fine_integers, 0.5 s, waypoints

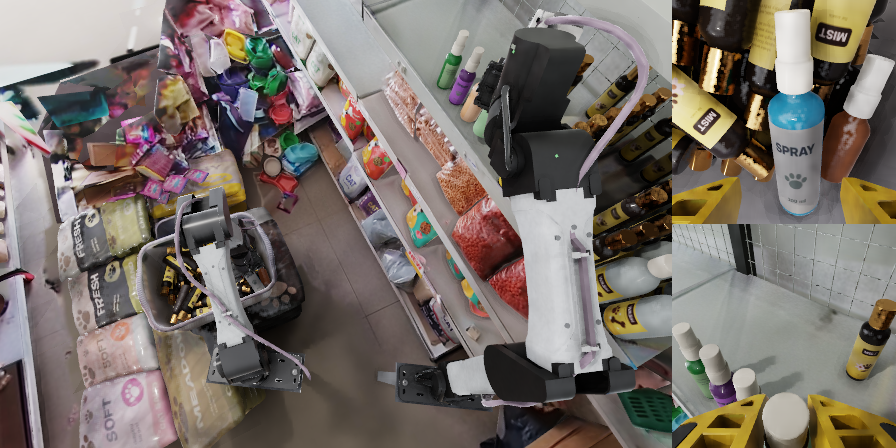R 454 -201 148, 89 -32 -33, -34 -94 0, 20. L 280 346 -560, -7 8 -99, 65 -75 -11, 48. Camera 17 46 524, 39 2 -92, 9 -100 2
45418,-20101,14843,23691,-4207,16885,1961,28039,34573,-56035,-28467,-10630,612,4754

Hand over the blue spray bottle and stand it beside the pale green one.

46672,-20539,13501,24023,-3752,16893,0,28178,34902,-59240,-27860,-11052,793,4748
